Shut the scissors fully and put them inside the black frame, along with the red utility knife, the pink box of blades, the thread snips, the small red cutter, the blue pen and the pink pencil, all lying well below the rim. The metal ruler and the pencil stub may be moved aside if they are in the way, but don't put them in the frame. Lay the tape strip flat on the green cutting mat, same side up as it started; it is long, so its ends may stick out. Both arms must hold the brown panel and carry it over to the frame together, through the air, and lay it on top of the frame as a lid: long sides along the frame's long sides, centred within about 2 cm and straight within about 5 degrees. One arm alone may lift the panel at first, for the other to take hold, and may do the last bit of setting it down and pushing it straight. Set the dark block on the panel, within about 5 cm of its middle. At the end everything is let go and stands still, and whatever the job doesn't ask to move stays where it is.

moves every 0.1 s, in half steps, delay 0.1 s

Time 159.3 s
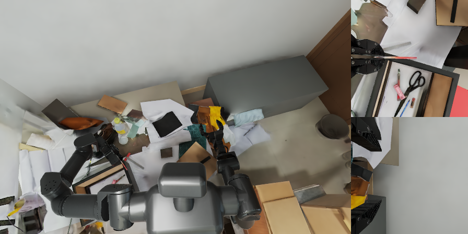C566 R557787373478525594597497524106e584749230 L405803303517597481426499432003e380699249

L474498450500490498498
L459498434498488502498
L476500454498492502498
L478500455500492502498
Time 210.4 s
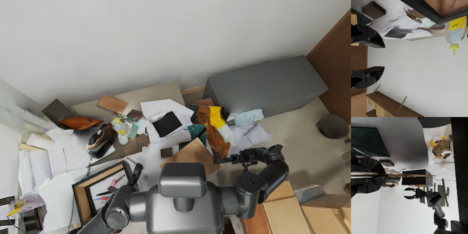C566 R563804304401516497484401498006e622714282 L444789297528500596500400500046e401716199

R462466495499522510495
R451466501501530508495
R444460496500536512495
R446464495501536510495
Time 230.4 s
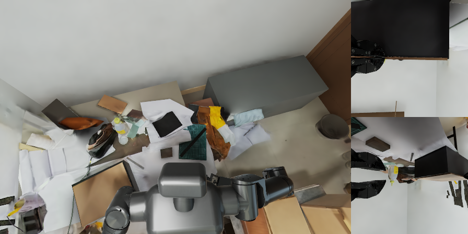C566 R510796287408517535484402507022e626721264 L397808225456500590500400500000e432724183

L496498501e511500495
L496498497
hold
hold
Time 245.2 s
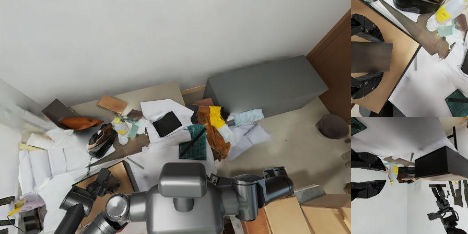C566 R510796287408517535484402507022e626721264 L399796268517594530587500451070e398680188

L459514472498494502490
L463520475500496500490
L462522469498494500490
L471518476
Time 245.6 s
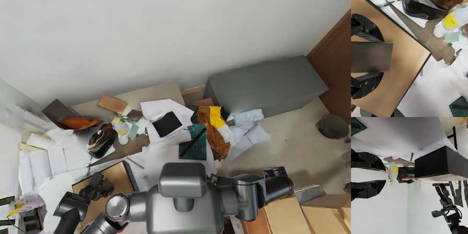C566 R510796287408517535484402507022e626721264 L391799264515594531589500454070e400680186

L478514483500496500490
L482512485
L487514488
L493516491
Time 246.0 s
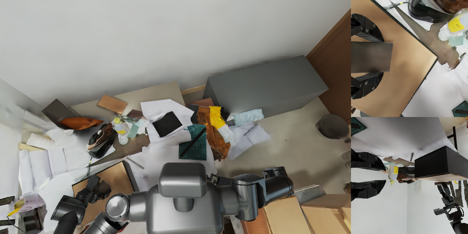C566 R510796287408517535484402507022e626721264 L387802261515594531590501456070e400681186

L499514496
L498512498
L496512497
L497512495
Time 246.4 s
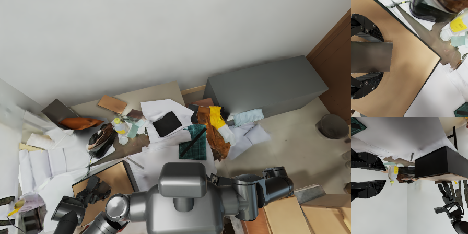C566 R510796287408517535484402507022e626721264 L387804261515594531590500456070e399682186

L497510495
L498508498
L498504498500500500522
L500502498500500500522
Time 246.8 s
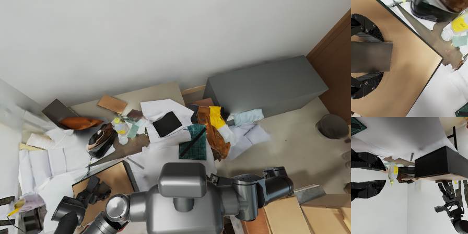C566 R510796287408517535484402507022e626721264 L387805261515594531590500456071e399683187

L498502498498500500519
L499502496498500500508
hold
hold
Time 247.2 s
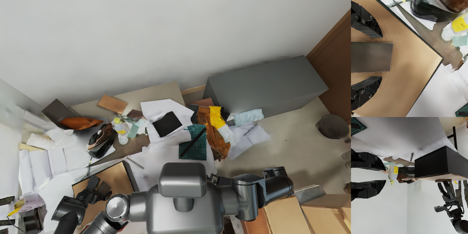C566 R510796287408517535484402507022e626721264 L387805261515594531590500456091e399682187

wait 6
L497478494
L492456485
L492438487
L493432489
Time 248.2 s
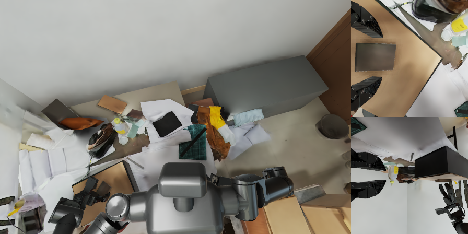C566 R510796287408517535484402507022e626721264 L385798258515594530590499456091e402678184

L497424495
L498420500
L499450504
L500482502
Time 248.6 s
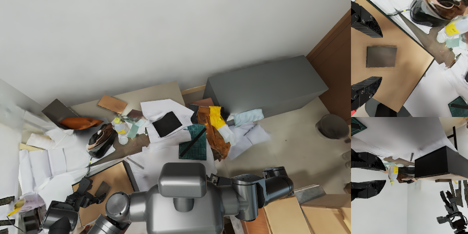C566 R510796287408517535484402507022e626721264 L385785257515594530590500456091e406671181

L502498500
hold
hold
hold
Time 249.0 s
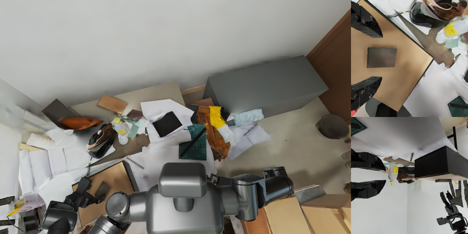C566 R510796287408517535484402507022e626721264 L385785257515594530590500456091e407670181

hold
hold
hold
hold
